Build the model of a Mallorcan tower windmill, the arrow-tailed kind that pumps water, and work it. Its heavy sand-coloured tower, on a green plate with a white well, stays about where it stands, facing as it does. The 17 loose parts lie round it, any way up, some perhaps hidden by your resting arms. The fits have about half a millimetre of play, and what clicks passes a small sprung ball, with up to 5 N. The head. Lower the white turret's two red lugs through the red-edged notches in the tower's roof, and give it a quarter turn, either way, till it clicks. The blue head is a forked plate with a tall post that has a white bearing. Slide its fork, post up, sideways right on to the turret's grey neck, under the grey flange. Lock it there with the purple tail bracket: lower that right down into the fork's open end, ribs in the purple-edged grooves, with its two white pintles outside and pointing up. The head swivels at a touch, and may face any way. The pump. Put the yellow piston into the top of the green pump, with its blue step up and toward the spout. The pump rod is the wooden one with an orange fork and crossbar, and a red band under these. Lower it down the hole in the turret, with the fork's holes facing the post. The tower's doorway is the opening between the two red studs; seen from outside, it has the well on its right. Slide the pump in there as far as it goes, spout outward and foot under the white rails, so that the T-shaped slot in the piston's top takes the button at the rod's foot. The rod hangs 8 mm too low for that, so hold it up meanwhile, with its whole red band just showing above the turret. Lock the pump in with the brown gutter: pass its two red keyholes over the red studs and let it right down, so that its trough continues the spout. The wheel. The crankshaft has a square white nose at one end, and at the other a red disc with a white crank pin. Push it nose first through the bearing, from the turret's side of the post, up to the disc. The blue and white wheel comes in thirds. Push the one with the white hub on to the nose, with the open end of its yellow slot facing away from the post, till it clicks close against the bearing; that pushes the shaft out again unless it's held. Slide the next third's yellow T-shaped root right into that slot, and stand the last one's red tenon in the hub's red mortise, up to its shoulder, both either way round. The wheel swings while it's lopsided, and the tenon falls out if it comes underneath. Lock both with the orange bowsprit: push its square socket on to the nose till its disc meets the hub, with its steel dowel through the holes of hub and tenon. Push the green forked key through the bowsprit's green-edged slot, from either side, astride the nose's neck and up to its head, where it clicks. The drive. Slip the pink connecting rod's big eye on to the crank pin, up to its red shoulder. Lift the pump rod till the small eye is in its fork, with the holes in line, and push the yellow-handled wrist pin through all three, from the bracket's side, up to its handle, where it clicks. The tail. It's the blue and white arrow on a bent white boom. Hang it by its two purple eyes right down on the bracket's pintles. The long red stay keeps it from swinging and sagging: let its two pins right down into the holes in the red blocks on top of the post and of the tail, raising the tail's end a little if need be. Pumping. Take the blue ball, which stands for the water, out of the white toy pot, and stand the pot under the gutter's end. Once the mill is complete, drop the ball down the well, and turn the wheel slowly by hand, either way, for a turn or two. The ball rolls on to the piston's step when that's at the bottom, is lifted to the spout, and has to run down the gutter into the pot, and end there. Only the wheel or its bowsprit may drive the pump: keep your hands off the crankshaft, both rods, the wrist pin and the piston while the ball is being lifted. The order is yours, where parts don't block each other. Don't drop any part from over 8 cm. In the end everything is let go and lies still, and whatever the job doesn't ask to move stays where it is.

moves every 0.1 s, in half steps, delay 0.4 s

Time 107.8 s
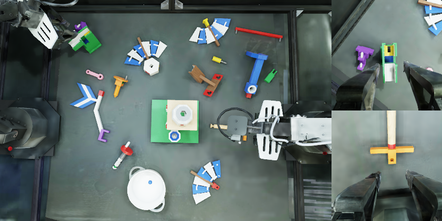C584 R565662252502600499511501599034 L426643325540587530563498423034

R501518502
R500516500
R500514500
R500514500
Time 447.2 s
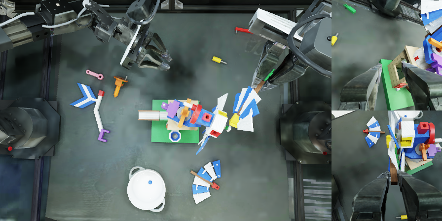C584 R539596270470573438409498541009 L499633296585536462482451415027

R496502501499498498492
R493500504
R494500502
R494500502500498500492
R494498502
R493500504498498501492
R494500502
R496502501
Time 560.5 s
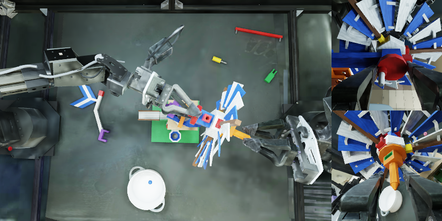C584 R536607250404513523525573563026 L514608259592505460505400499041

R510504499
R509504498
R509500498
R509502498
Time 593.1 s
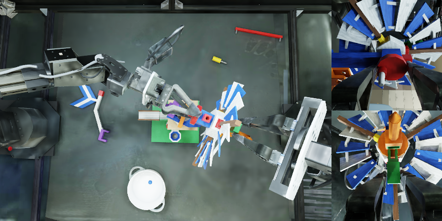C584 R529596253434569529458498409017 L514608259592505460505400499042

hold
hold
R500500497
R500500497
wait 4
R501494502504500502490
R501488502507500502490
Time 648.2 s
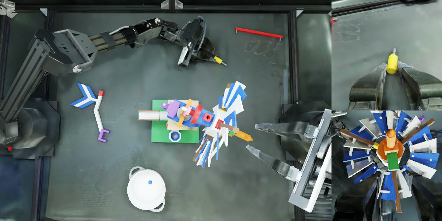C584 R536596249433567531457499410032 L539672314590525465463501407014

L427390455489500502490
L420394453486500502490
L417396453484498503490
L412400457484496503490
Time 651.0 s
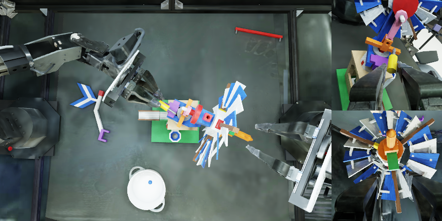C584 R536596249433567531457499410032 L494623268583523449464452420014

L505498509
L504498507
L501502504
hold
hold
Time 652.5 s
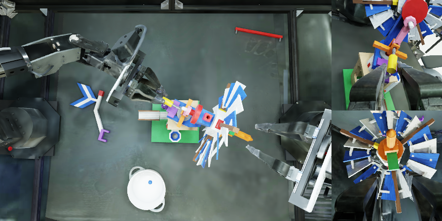C584 R536596249433567531457499410032 L496623270586527457474451417014

L492504491
L493502492
L495502491
L496502493
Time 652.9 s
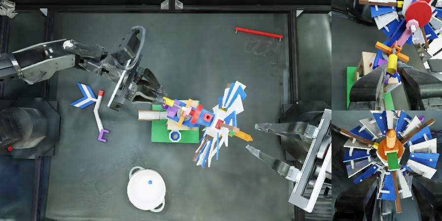C584 R536596249433567531457499410032 L496622270588530463481452414014

L496502495
hold
hold
hold
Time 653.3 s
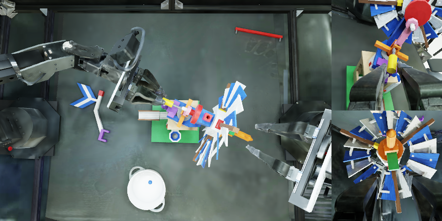C584 R536596249433567531457499410032 L496622270588530463481452415014

L496500501
L490500501
L491498502
L496498501
L498500504
L498500504
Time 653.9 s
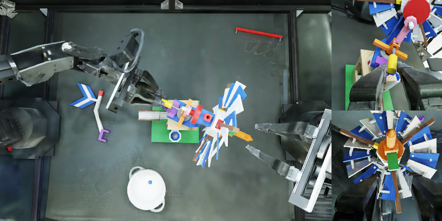C584 R536596249433567531457499410032 L495622269588531463481452415014

L504500505
L508500501
L508498501
L508500501
L508498501
L508498501
L507500502
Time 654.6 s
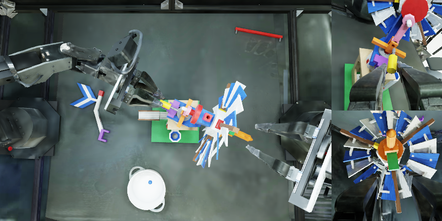C584 R536596249433567531457499410032 L495622269588531463481452415014

L507498502
L506498500
L504496502
hold
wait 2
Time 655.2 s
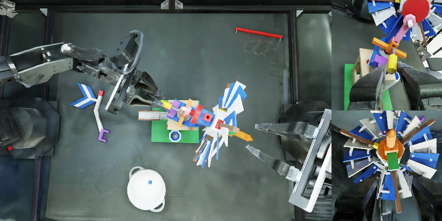C584 R536596249433567531457499410032 L495622269588531463481452415014

L503500500
L507500499
L507500496500502497490
L507500496
L507500496
L506498495
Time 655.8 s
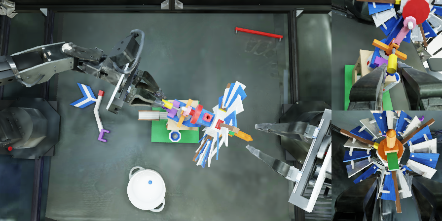C584 R536596249433567531457499410032 L496622269588531463481452415014

L505498496
L503498497
L503496497
L502498499
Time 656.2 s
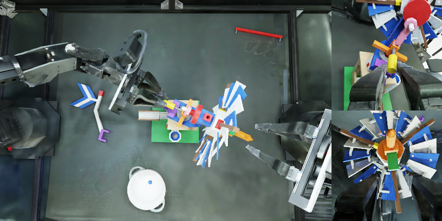C584 R536596249433567531457499410032 L497622268588530463480451415014

L500496497
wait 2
L500496500500504500490
L500492500500508500490
L500494503500506500490
hold
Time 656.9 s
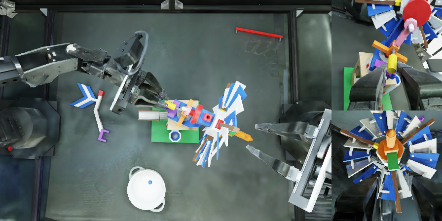C584 R536596249433567531457499410032 L497622268588530463480452415014

hold
hold
hold
hold
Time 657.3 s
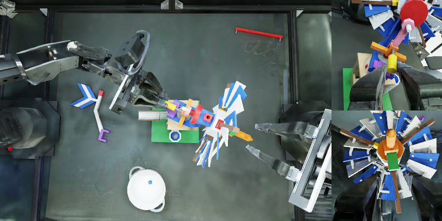C584 R536596249433567531457499410032 L498622268586530460477452415013

hold
L500498500499496498490
L499498498499492498490
L499498498500492497490
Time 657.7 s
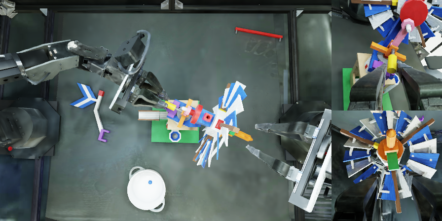C584 R536596249433567531457499410032 L498622268586530459477452415013

L496500495
L496500498
L494500500
L494500500
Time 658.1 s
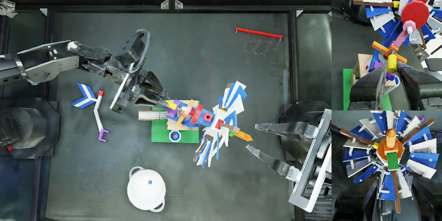C584 R536596249433567531457499410032 L498622268588529461479452415013

L496502501
L496504498
L499506498
L499504498
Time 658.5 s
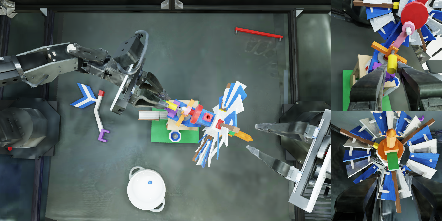C584 R536596249433567531457499410032 L498621268588528462479452415013

hold
hold
hold
L506502498
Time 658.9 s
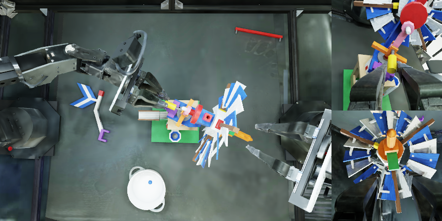C584 R536596249433567531457499410032 L498621268588528463479452415013

L513500494500502500490
L518498490
L522498492499504498490
L519498494
L516496491
L518498490
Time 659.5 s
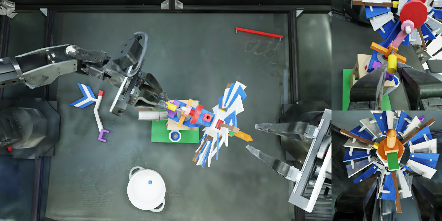C584 R536596249433567531457499410032 L498622267588529463479452415013

L517494486
L517494480499504498490
L516492478
L517492474499506498490
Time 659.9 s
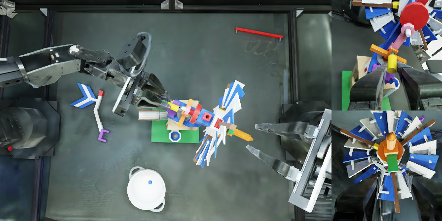C584 R536596249433567531457499410032 L499622267588528462479452415013

L516492476499506498490
L514492477499506498490
L514492477499506498490
L513492478497506497490
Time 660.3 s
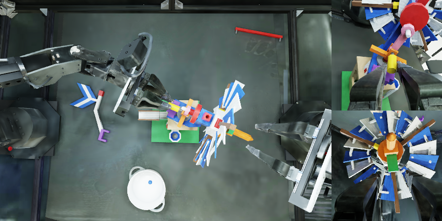C584 R536596249433567531457499410032 L500622267588529462479452415013

L516490478497506497490
L514492477499506498490
L514490477499506498490
L513492478499506498490
L513492478500506497490
L513492478500506497490
L513490478499506498490
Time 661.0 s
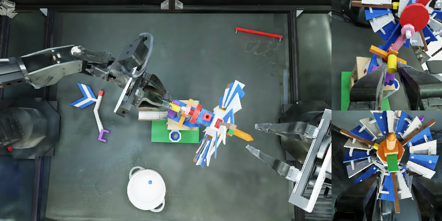C584 R536596249433567531457499410032 L500622267588528462479452415013

L513492478499506498490
L512492477500506497490
L513492478500506497490
L513492478499506498490
L510494484497506497490
L505494490499506496490
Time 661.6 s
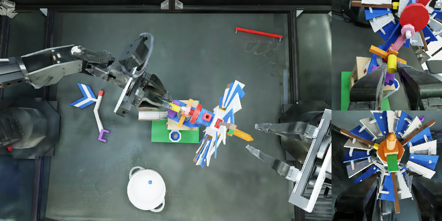C584 R536596249433567531457499410032 L500622267588528462479452415013

L502498496499506496490
L499498498497504497490
hold
hold
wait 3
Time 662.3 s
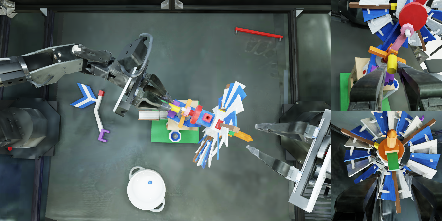C584 R536596249433567531457499410032 L500621266587527460476452416013

L504500499499502498490
L506500495
L508498491
L509496489
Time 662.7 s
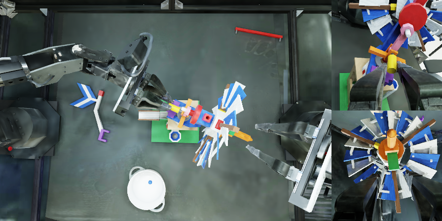C584 R536596249433567531457499410032 L500621266587526459476451416013

L511494485500502497490
L511494482
L510494484
L508494485
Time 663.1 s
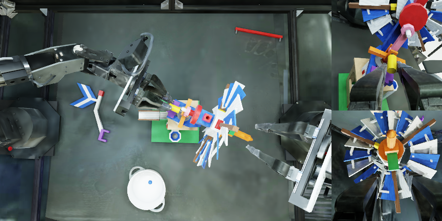C584 R536596249433567531457499410032 L500622266587526459476451417013

L507494486
L505494488
L505492488
L505494488
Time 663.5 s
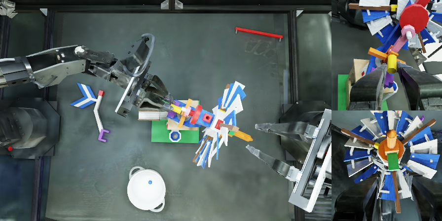C584 R536596249433567531457499410032 L501622266588525459476450417013

L505494488
L504494489
L502496490
L502496490
L502496493
L501496492
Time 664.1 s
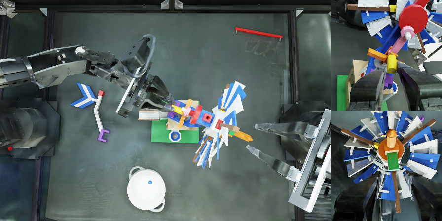C584 R536596249433567531457499410032 L502622266588525459475451417013

L501496492
L501496492
L501496492
L501496492
L501496492
L501496492
L500498494
L500500500500500500490
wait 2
L500500497500500500516
L502500499500500500516
L500500500500500500512
L497502521
L496504520
L497502518
L496502517
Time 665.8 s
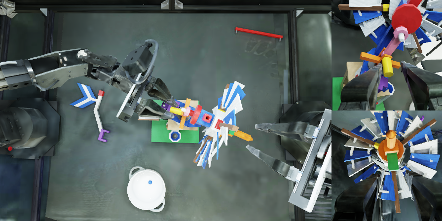C584 R536596249433567531457499410032 L502621263587525457473451417028

L486500517
L473496515
L475498511
L475498508
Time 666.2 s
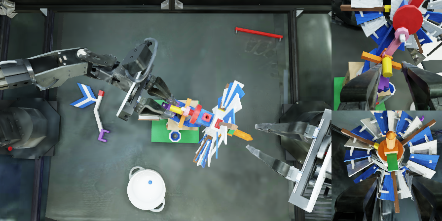C584 R536596249433567531457499410032 L502621264587525458474451417028

L476498505
L474498507
L476500505
L478502506
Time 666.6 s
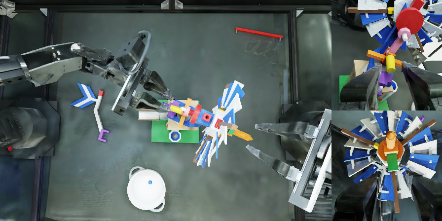C584 R536596249433567531457499410032 L499620267588525459474452416028

L478502506
L480502504
L481502503
L489504502
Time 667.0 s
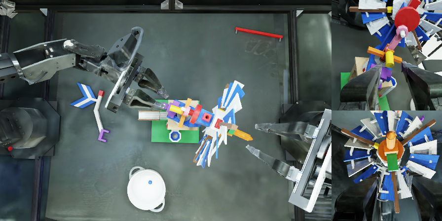C584 R536596249433567531457499410032 L496619268588525459474452416028

L492506499
L495506497
L495506497
L495506497
